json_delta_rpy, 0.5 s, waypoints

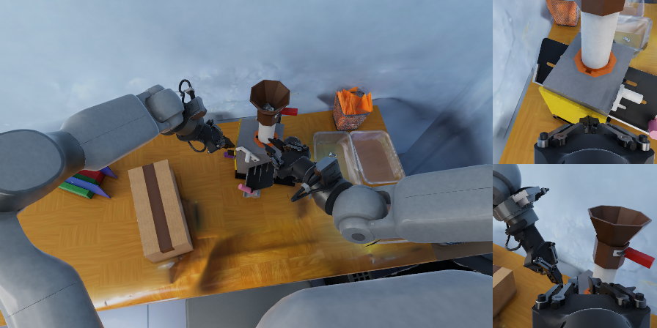R 502 -70 278, 79 42 -44, 50 -86 8, 19. L 576 12 151, 10 -56 -82, -99 -16 0, 0. Camera 103 34 990, 44 -6 -90, -13 -99 0

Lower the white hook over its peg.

{"right": {"position": {"x": -19.7, "y": 18.0, "z": -84.6}, "rotation": {"roll": 6.1, "pitch": -1.5, "yaw": -8.4}}}
